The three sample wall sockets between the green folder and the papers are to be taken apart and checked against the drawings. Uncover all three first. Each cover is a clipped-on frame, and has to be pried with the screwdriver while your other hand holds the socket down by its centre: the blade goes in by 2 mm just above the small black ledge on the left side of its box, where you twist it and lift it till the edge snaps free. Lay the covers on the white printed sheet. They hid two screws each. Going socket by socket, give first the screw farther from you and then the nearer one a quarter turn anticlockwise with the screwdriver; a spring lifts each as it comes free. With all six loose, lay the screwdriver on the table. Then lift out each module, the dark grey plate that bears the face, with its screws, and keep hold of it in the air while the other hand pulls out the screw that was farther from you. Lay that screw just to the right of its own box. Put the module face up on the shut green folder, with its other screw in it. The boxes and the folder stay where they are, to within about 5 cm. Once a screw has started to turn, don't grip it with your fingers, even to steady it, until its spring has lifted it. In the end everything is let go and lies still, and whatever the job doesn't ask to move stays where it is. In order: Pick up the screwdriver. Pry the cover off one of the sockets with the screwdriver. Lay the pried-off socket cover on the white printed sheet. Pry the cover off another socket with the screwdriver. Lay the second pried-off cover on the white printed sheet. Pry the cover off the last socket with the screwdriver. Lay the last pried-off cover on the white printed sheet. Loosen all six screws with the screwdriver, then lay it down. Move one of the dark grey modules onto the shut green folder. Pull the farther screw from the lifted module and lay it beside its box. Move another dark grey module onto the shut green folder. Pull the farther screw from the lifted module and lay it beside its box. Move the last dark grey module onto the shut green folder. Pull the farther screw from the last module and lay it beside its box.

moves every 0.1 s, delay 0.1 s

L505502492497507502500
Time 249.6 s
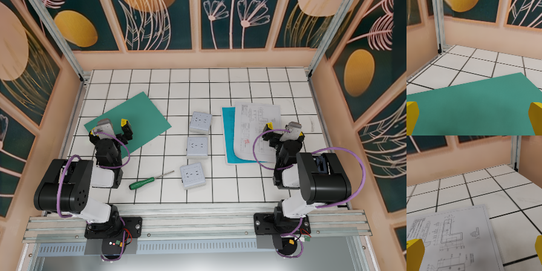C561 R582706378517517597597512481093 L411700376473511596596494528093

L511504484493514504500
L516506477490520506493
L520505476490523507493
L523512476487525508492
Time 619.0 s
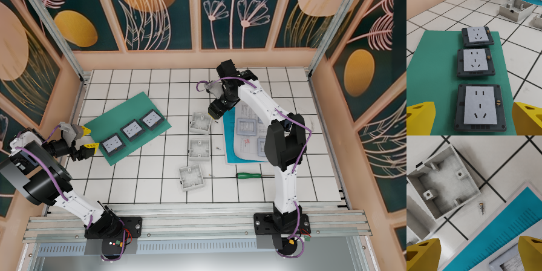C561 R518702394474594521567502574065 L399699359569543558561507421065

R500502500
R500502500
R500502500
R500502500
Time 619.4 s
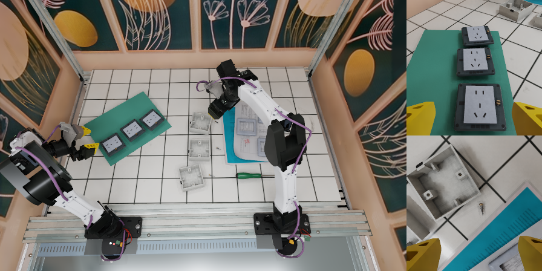C561 R518702394474594521567502574065 L399699359569543557561507421065

R500502500
R500502500
R500502500
R500502500
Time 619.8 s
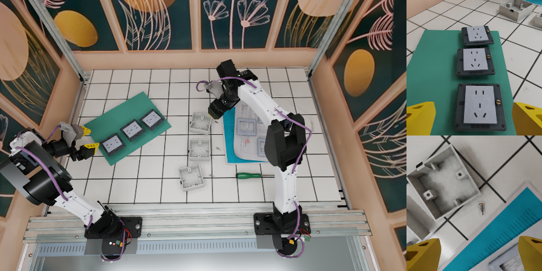C561 R518702394474594521567502574065 L399699359569543557561507421065

R500502500
R500502500
R500502500
R500502500
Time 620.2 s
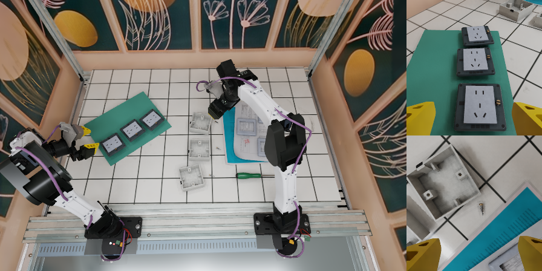C561 R518702394474594521567502574065 L399699359569543557561507421065

R500502500
R500502500
R500502500
hold
hold
R500502499
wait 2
R500502499
done
